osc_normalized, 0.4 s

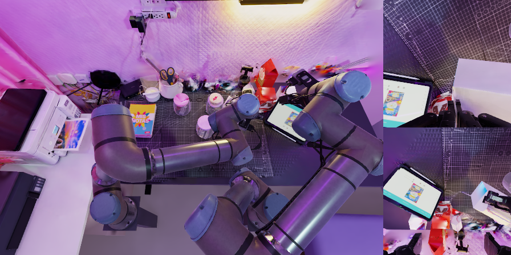R 371 -412 435, 48 -2 -87, 3 100 -1, 87. L 429 -295 251, 41 -29 -86, 49 87 -7, 4. Camera -99 -26 1090, 48 2 -88, 1 -100 -2

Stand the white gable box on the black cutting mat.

[0.000, 0.000, 0.000, 0.000, 0.000, 0.000, -0.99, 0.007, -0.048, -0.123, 0.000, 0.000, 0.000, 0.92]
